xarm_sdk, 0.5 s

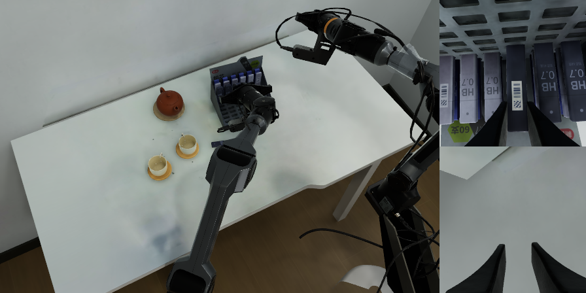R 445 -295 337, 82 -30 -49, 47 84 27, 26. L 506 -93 95, 85 -12 -51, 16 99 4, 17. Camera -250 365 1123, 48 -25 -84, -46 -89 0
right.set_servo_cartesian([445.4, -295.5, 337.1, 151.0, 55.7, 126.1])
right.set_gripper_position(220)
left.set_servo_cartesian([506.1, -93.3, 95.2, 176.1, 59.3, 167.4])
left.set_gripper_position(145)

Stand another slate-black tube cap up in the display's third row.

right.set_servo_cartesian([445.4, -295.3, 336.9, 151.1, 55.7, 126.1])
right.set_gripper_position(213)
left.set_servo_cartesian([522.1, -76.6, 90.7, 178.0, 57.4, 169.4])
left.set_gripper_position(40)
